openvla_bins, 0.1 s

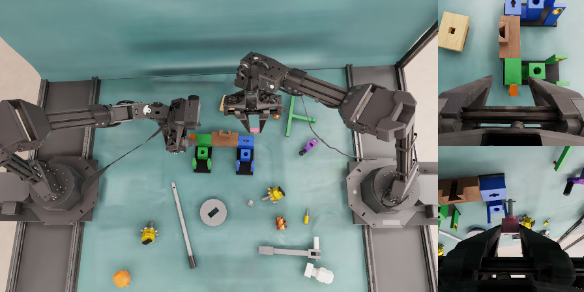R 100 -52 965, 13 70 70, 98 1 -19, 25. L -66 -37 1018, 61 27 74, -6 95 -29, 53. Camera 1039, -1 -28 -96

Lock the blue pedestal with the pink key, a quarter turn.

126 130 132 123 123 129 13 128 128 128 128 129 128 197
